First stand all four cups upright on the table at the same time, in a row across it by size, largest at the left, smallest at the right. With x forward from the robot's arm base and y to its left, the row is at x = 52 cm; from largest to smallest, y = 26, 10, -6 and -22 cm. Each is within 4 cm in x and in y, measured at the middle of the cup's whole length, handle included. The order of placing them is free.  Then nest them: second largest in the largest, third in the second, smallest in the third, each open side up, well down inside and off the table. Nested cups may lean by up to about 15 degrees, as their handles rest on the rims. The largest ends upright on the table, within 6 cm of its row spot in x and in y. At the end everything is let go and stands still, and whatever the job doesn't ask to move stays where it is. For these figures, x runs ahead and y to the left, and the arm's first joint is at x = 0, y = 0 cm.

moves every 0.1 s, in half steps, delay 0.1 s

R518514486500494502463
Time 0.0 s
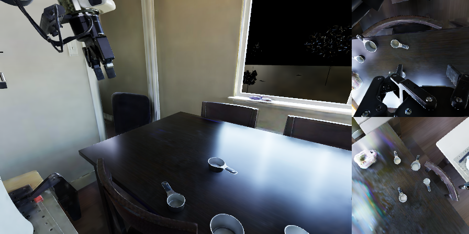C519 R448516380522598502434514574087e376434275

R536528472497490503463
R554542457497484503465
R568548451495480503475
R573552446495478503484
R557538458496484501493
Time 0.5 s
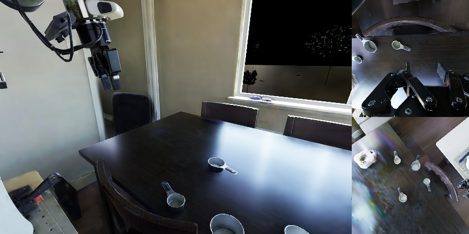C519 R454522375519598502429512569054e378433275

R557536458496484501500
R562538457496482501500
R570544449496478501500
R560538457496482501500
R560540457496482501500
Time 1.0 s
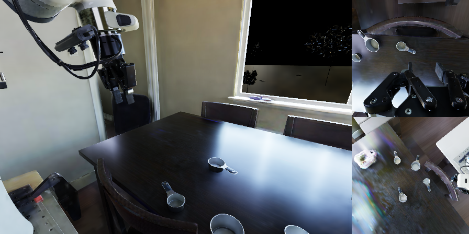C519 R464530367516599502422512562050e380431277

R562542455496480501500
R570546449495478503500
R558538456495482503500
R560540455495482503500
R563542453496480501500
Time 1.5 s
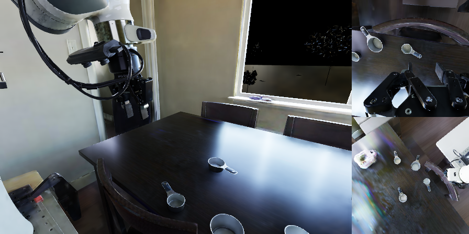C519 R474538359513599502416510553050e385428281

R570548449496478501500
R558538456496482501500
R560542455495482503500
R565542454495480503500
R574546448495478503500
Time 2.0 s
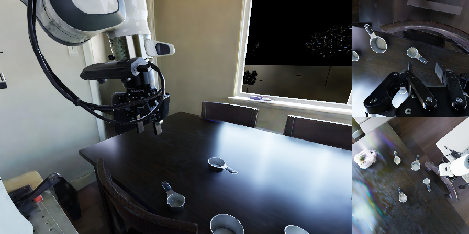C519 R483546351510599502411509544050e393424287

R566536456496482501500
R569538455495482503500
R571540453495480503500
R579546447495478503500
R566538456496482501500
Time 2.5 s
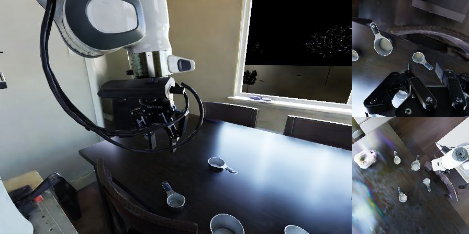C519 R492554343507600502406506535050e404422293

R568540457495482503500
R570542457495480503500
R575546454497480503500
R564538466497484503500
R564542466497482503500
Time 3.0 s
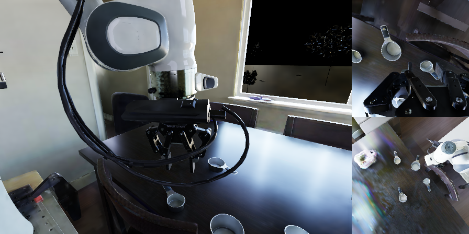C519 R503561334505600501403505525050e416421301

R568544465497480503500
R576550459499478504500
R564540464497484503500
R570544459495482503500
R571546460497482503500
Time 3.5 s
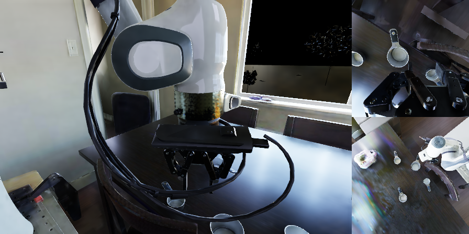C519 R512569327502600501401502515050e429423310

R577550453497480503500
R568540459498484501500
R566546456498488501500
R567552461500492500500
R569556461
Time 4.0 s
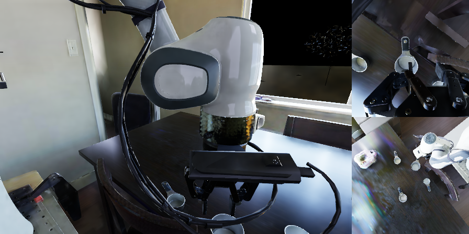C519 R522577319500600500400500507050e441428320

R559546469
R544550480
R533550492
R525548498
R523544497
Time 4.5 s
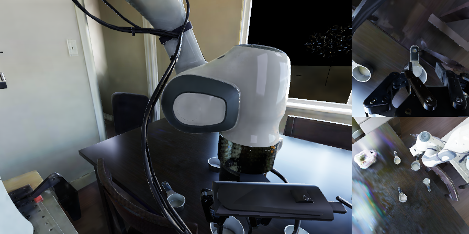C519 R528586314499600499400499506050e451435324

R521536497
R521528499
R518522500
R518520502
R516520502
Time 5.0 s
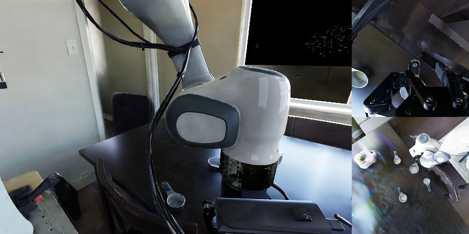C519 R529593313499600499400499505050e457439325

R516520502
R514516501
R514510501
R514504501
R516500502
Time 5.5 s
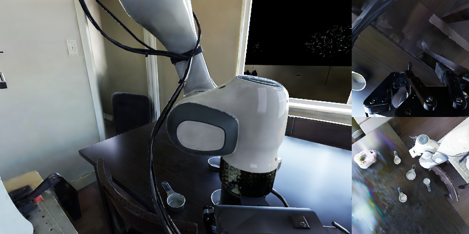C519 R529596313499600499400499505050e459441326

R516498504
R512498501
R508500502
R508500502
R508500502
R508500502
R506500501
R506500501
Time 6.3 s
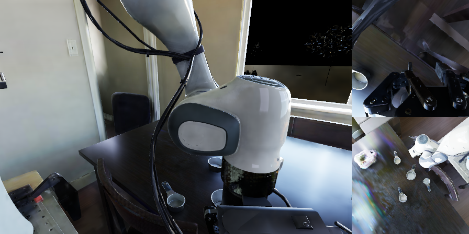C519 R530596313499600500400499505050e459441325

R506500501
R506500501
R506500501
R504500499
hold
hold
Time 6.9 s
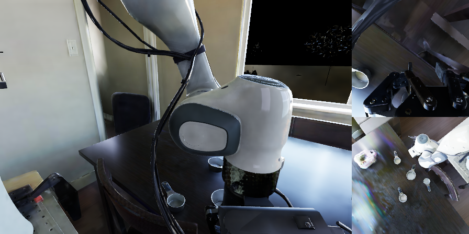C519 R531595313500600500400500505050e459441325

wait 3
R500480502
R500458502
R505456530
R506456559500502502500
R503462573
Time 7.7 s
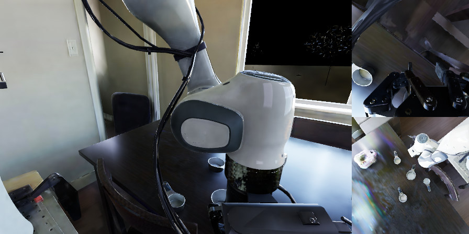C519 R533593315502600501400502504050e459441325

R502474585497504503500
R502482579497504505500
R500488570497504505500
R498492543497504505500
R499504531495504505500
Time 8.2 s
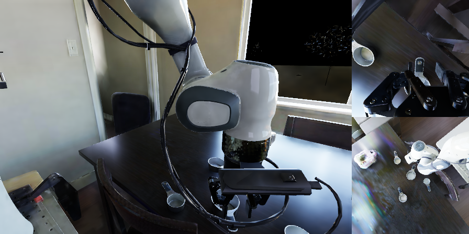C519 R535590331502600502400502505050e456440330

R499514522495504505500
R498518524495504505500
R500518525495504505500
R499516520495504505500
R499516514495502503500
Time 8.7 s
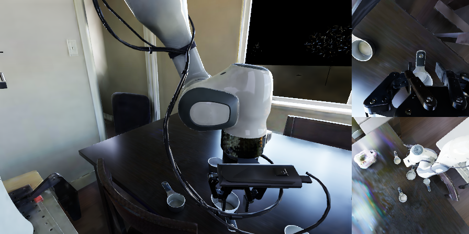C519 R536592336502600502400502506050e457442332

R498516508
R497518503
R500518502
R500516502
R502510500
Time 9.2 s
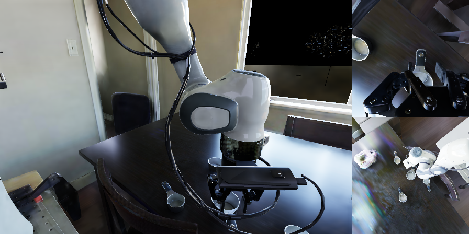C519 R536595338500600501400500505050e458444334

R502506500
hold
hold
hold
hold
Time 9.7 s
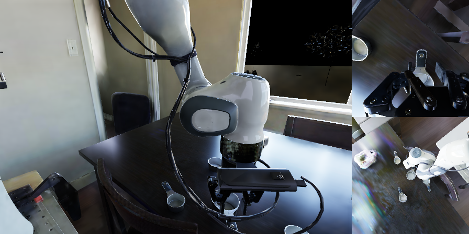C519 R536596338500600500400500505050e459445335

hold
hold
hold
hold
hold
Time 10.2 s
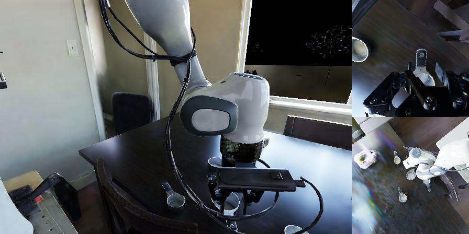C519 R536596338500600500400500507050e459445335

R502522500
R503542505
R503564505
R505572505
R505558503
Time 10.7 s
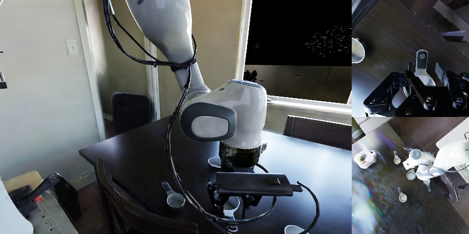C519 R536602338500600499400500506050e462448335

R506546501
R507534504
R507520504
R505510503
R503500503504500501460
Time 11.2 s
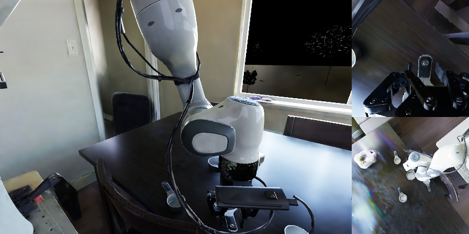C519 R536610338500600498400500506050e467453336

R501494504504500501460
R501492504504500501460
R499490504504500501460
R497488503504500501470
R495486503504500501474
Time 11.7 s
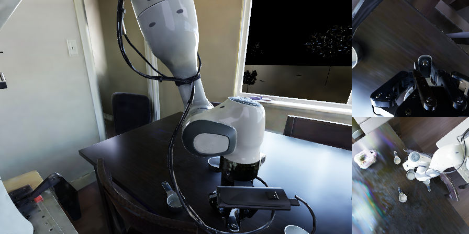C519 R537610338500600498400501506026e467454336

R495476503504500501474
R495466503504500501474
R495458503
R493450502
R490456500
R484464498
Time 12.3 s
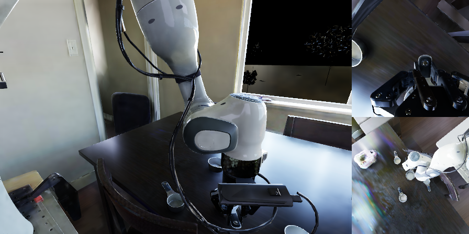C519 R538607339502600499400502506026e466453336

R480472497
R478478497
R482480498
R488484499
R492490500
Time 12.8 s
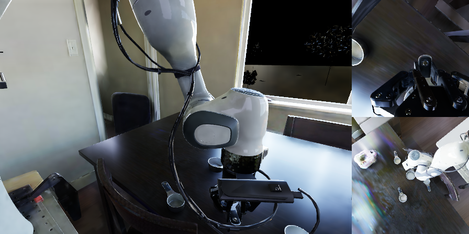C519 R537604339501600500400501507026e464450335

R494494499
R494494499
R496494499
R496494499
R496494499
R496494499
R496494499
R498494500
R498494501
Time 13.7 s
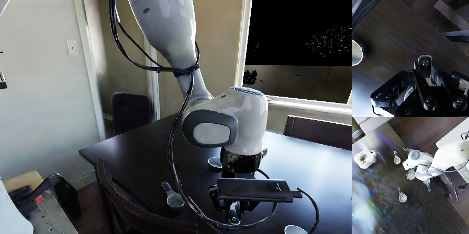C519 R537604339500600500400500507026e464450335

hold
hold
hold
hold
hold
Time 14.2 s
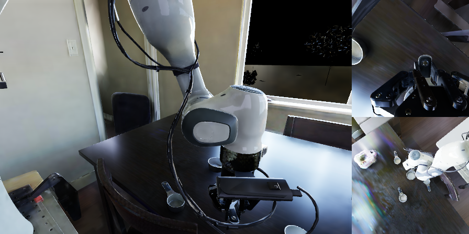C519 R536603339500600500400500506026e463449335

hold
hold
R484488515500504500490
R470476530500508500490
R449474549500514500490
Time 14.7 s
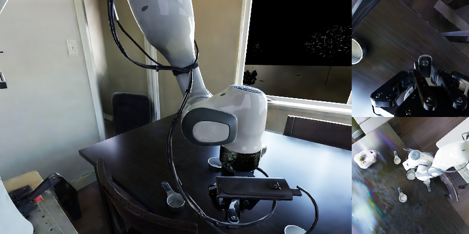C519 R536603339500600500400500506026e462449336

R435476565500520500490
R428482569500522500490
R447488549500518498490
R450492545500518498490
R450494545501520496490
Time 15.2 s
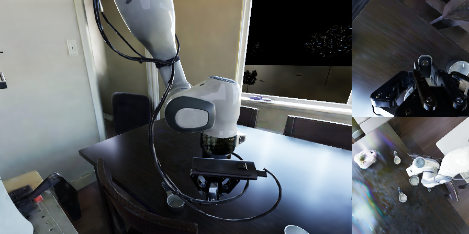C519 R524599351498600500401498513026e455444340

R446496553499524494490
R458498545499520494490
R455498551499520494490
R452498552501520494490
R447498559501522494490
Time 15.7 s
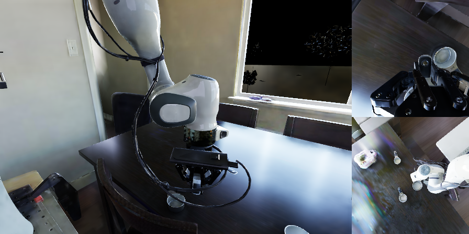C519 R513599360498600499402498522026e449442343

R458496547501518494490
R454496553501520494490
R451496556501522494490
R446498563501522494490
R459498552501518494490
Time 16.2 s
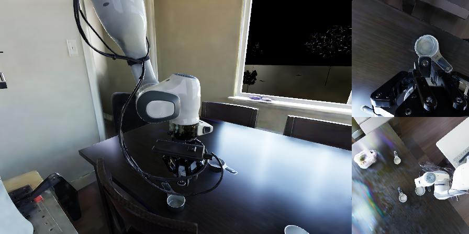C519 R503599370498600499405498531026e444440347

R456498553501520494490
R453498557501522494490
R448498563501522494490
R461498552501518494490
R458498554501520494490
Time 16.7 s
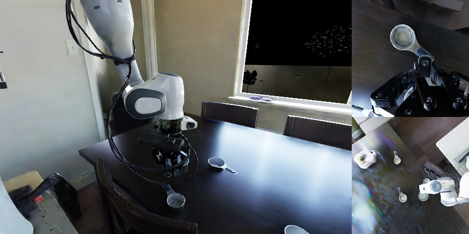C519 R491599380498600499408498540026e437440350

R456498555501522494490
R450498562503522495490
R461496550503518495490
R458498554503520495490
R455498557501522494490
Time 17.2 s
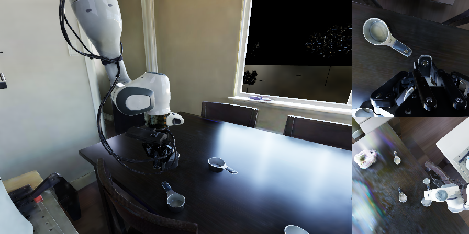C519 R481599390498600499412498547026e431440354

R449498566501522494490
R460498554501518494490
R461500558501518494490
R460500562503520495490
R456500572503522497490
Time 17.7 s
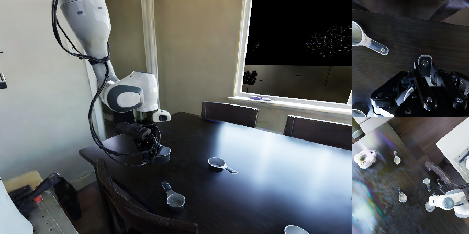C519 R470599400498600499417499555026e424440356

R467502560501520496490
R462504563501520496490
R458506564500520498490
R452510571499522498490
R465512559499518498490
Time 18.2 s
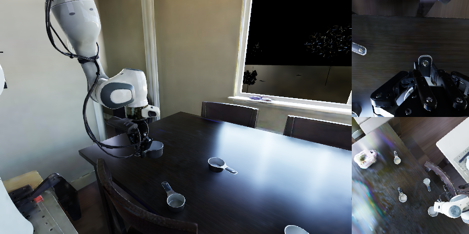C519 R459597410499600501423499563026e418440358

R464516563499518498490
R462518565497520497490
R455518574497522497490
R466518562497518495490
R464522565497518495490
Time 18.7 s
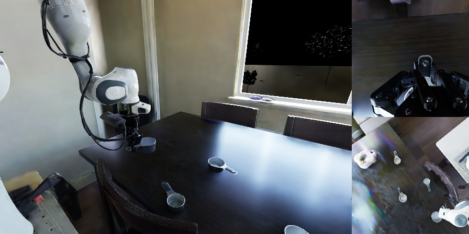C519 R448596420498600501429498571026e412441360

R461524567497518495490
R458524570497520495490
R469524560497516495490
R474528555497514495490
R482532549497514495490
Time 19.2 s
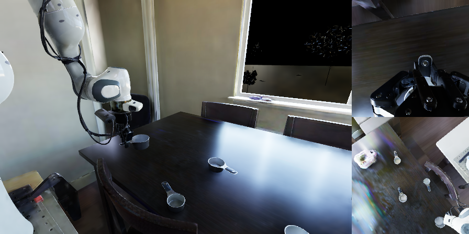C519 R438597430498600501436498577026e406444363

R485532546497512495490
R488532542497512495490
R489532538497510495490
R495528530497508495490
R501530523497506495490
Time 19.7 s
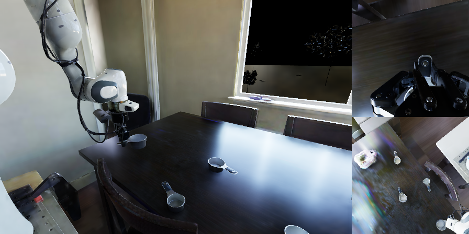C519 R433599435498600501440498580026e403447366

R504534519499506496490
R506536518499506496490
R504540519499506496490
R501540521499506498490
R501538521500506498490
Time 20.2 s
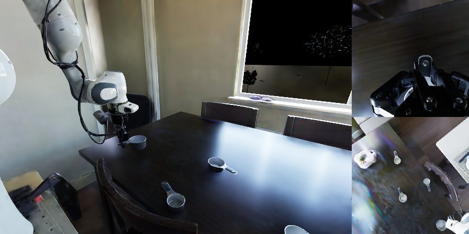C519 R432601436499600500440500580026e402448368

R501532521
R502528519
R502524519500506498490
R502522519502506499490
R502522519
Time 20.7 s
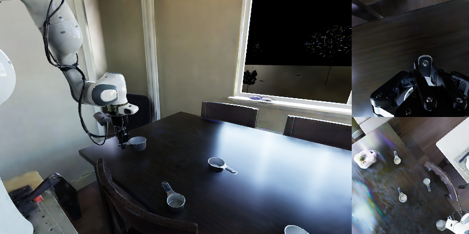C519 R432603437499600499440500580026e402450369

R502522517
R502522517
R502522517
R502522517
R502522517
R504522515
R505518512
R504510507
R502504507
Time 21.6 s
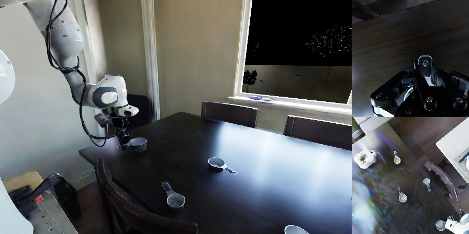C519 R432605438500600500442500581026e402452370

R501500504
R501498504
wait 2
R501512502
R500526502
R502534500
R502540500
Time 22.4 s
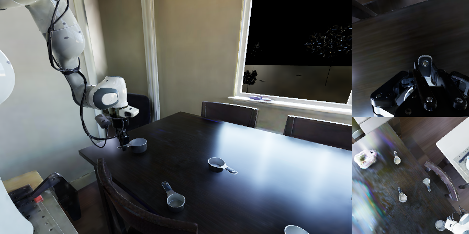C519 R432607439500600500442500582026e403453371

R503530503
R503518505
R501508502500498500519
R502508500500498500520
R502508500498498500520
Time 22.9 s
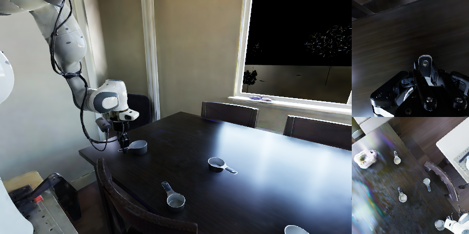C519 R432610439500600500443500582029e403456373

R502508500500498500513
R502506500500498500505
R500504498
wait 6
R502476499
R502450499
R504406499500500500505
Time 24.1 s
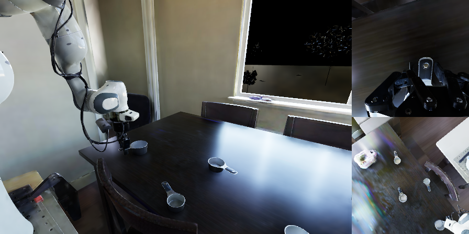C519 R432611439500600500443500582045e403455373

R506364493498500500505
R527370474496510501500
R546392456496520501500
R564422441493528502500
R575454436492532500500
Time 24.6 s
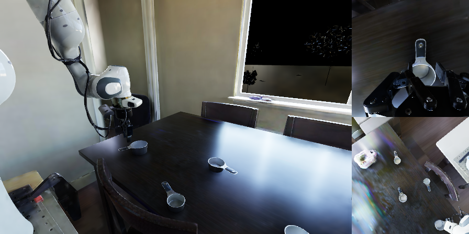C519 R438594442500600503447497585050e404447366

R579472437492534500500
R580482441494534501500
R554484454493526502500
R554484457495526503500
R557484458495530503500
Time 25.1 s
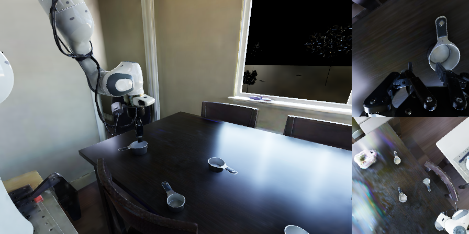C519 R455592434501600502464499593050e409444364

R568484457497534503500
R550486463497528503500
R552486463497528505500
R556488464497532505500
R569488463497536505500
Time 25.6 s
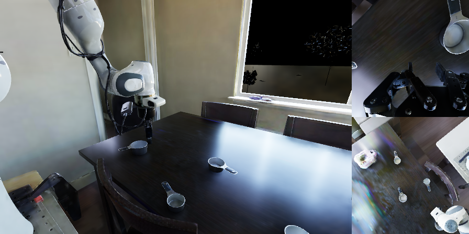C519 R468591429502600501480499598050e414444364

R552490473497528503500
R558490475497528503500
R561494476497530503500
R573496472497536503500
R557498477495528503500
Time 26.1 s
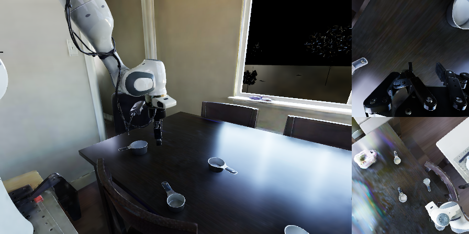C519 R480590423501600502497498600050e419445363

R561498476495528503500
R565498477495532503500
R576498475497536503500
R560498482497528503500
R562498480497528503500
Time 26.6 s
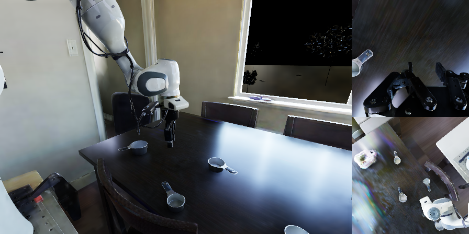C519 R494590418501600501515498599050e424447364

R567498479497530503500
R578498476497534503500
R560498482495528503500
R565498479495528503500
R569498480497532503500
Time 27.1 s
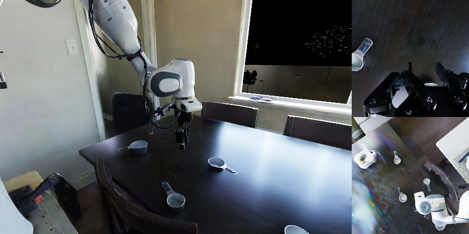C519 R507590413501600501532498595050e430450365

R578498476497536503500
R560498482497528503500
R564498481497528503500
R568498482497530503500
R579496478497536503500
